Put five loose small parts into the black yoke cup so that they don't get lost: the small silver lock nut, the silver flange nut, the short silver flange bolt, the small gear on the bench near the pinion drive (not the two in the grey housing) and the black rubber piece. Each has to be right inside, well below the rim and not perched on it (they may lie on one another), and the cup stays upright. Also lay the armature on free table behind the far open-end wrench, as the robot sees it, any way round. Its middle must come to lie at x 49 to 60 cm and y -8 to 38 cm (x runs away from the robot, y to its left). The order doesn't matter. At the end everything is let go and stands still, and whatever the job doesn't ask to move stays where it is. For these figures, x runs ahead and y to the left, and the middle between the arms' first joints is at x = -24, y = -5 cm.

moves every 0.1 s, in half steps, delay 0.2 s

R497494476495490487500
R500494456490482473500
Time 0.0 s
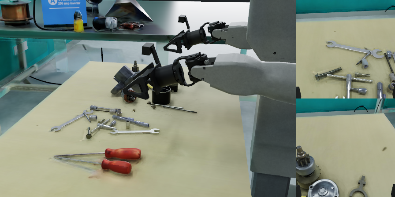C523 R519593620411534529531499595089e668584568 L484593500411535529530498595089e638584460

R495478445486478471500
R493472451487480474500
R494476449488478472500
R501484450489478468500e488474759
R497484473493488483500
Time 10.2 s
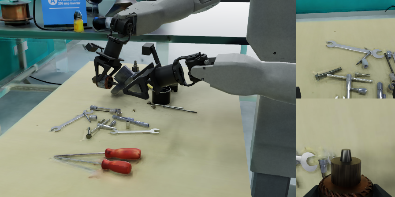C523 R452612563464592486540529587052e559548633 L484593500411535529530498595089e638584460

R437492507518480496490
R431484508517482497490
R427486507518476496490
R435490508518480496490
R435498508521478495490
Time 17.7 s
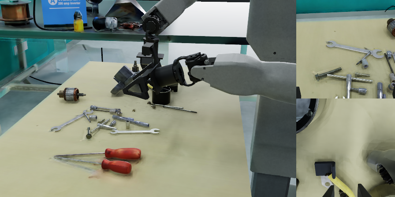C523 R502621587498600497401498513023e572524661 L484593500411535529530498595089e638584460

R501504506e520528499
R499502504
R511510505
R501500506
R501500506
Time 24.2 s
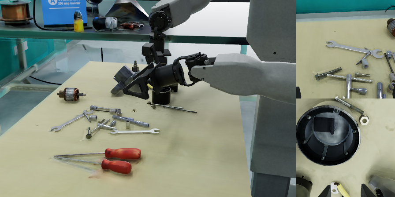C523 R504611576496600505401497487029e575540655 L484593500411535529530498595089e638584460

R488504580512494501500
R484514567510494503500
R485524553510496503500e514504505
R488526538509496501500e511512498
R497528525504496501500
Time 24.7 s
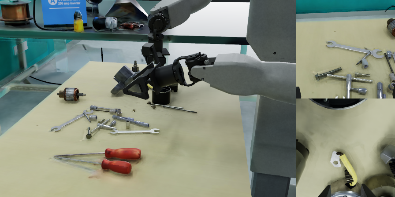C523 R503616593496599514402499482029e580538659 L484593500411535529530498595089e638584460

R502524518504496498500
R500518517
R496514512
R495514507
R497516505
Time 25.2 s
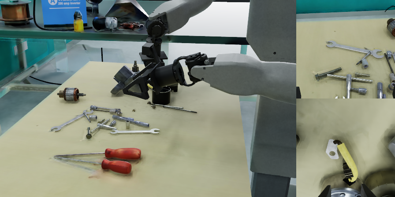C523 R503621597497599517402501480029e581539659 L484593500411535529530498595089e638584460

R497516505
R498516503
R498510503
R497504500
R498502499
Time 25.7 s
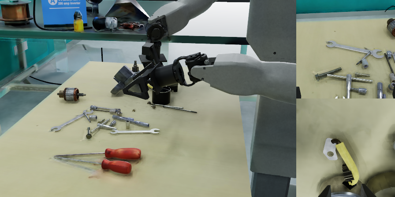C523 R503624599497599517402501480029e582540659 L484593500411535529530498595089e638584460

hold
hold
hold
hold
R497510500497484500491
R496520502494470498491
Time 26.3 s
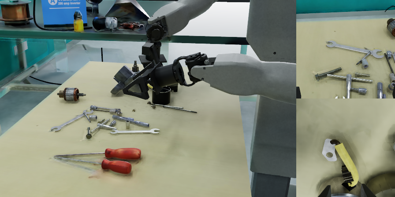C523 R503624599497599517402500480029e582540659 L484593500411535529530498595089e638584460

R500524507497482498495
R500522510
R501516506
R502512504
R500508500
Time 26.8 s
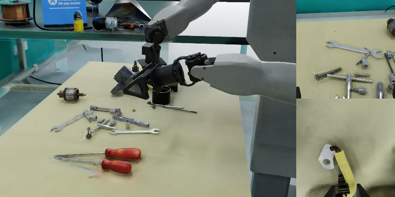C523 R502629599496599514406500467020e582541659 L484593500411535529530498595089e638584460

R500506500
R500502500500500500486
R500502500500500500486
R500500500500500500495
hold
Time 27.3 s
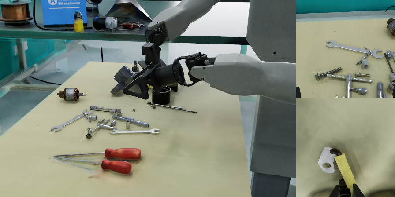C523 R502630599496599514405500467010e583541659 L484593500411535529530498595089e638584460

hold
hold
R519462504498498499500
R540424506497498498500
R548410487491496496500
R530412482490498497500e528478527
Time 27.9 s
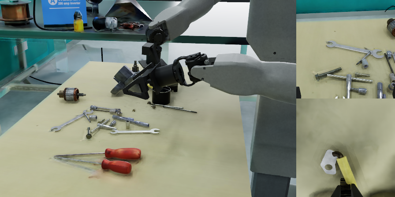C523 R507625596497599511407501464010e583540659 L484593500411535529530498595089e638584460

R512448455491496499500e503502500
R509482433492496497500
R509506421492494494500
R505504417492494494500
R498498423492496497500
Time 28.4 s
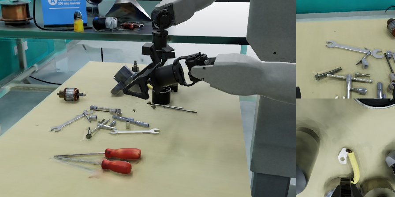C523 R510613586498600504407500462010e584538661 L484593500411535529530498595089e638584460

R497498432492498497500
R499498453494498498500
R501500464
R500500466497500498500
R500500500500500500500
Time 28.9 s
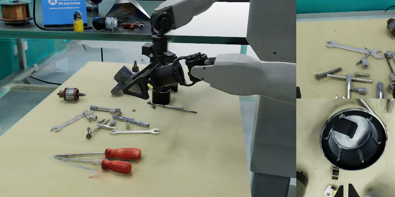C523 R509614572500600499408499460005e578543655 L484593500411535529530498595089e638584460

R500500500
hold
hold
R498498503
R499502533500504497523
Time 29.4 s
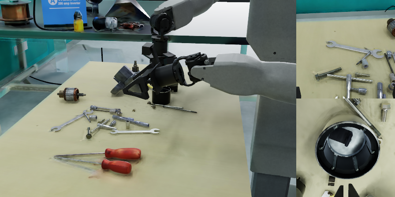C523 R509614570500600499409499460005e578543654 L484593500411535529530498595089e638584460

R498506558499508494523
R499508563499508494513
R499522553500508493500
R504530530497506493500
R503532520499506494500
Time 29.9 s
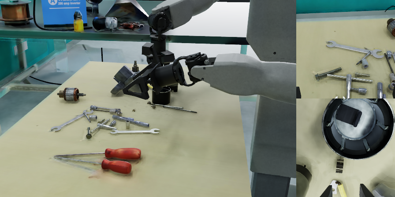C523 R509615580503600499407503465027e581542657 L484593500411535529530498595089e638584460

R504528515499504494500
R502520511
R500512507
R502510501
R501512498
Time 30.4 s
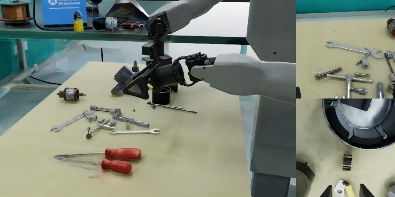C523 R509621584507600498406506468027e583543657 L484593500411535529530498595089e638584460

R502516497
R502518497
R503516495
R502510497
R500504497
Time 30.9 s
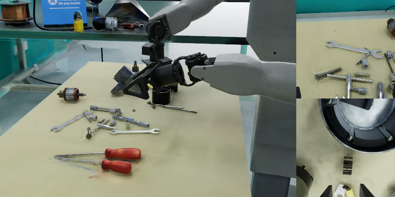C523 R510624584507600497405506468027e583544657 L484593500411535529530498595089e638584460

hold
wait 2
R500520493500502497500
R503538490501504496500
R504540488
R507532490
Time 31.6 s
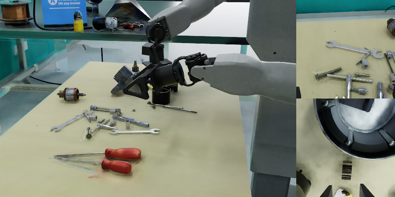C523 R509628583508600498405507469027e583545656 L484593500411535529530498595089e638584460

R503518495
R501510498
R500506500
R498506499
R500504497500500500480
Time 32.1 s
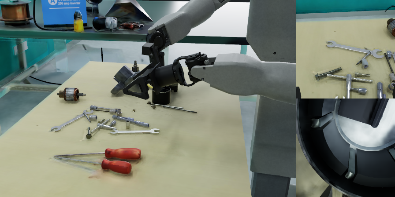C523 R510633582509600498405508469027e583548653 L484593500411535529530498595089e638584460

R500502497500500500480
R501500498500500500491
hold
hold
hold
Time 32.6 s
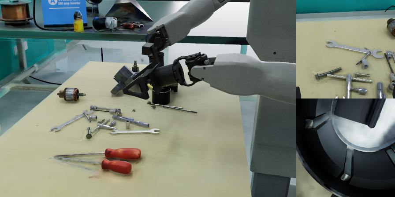C523 R510633582509600498405508469010e582548654 L484593500411535529530498595089e638584460

R497460505500498500500
R493420510499496502500
R494398498499494504500
R482394497499496509500
R497436466500496507500
R509476445499494504500
